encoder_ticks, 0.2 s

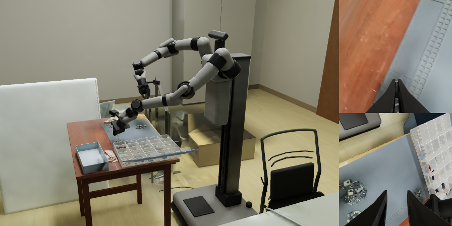R joints -66 62 -71 -85 -14 -62 -41, 382 -177 200, -10 56 -82, 36 79 49, 24. L joints -42 -8 -38 -43 -5 28 -36, 616 -72 47, 35 -49 -80, -89 -43 -13, 3. Camera 911 1702 823, -32 -88 -34, -94 34 0
1295,2754,1237,1077,1890,1341,1579,24,1567,1958,1619,1558,1994,2364,1643,3

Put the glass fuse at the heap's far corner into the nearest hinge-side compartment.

1295,2754,1237,1077,1890,1341,1579,24,1520,2061,1522,1439,2060,2382,1594,0
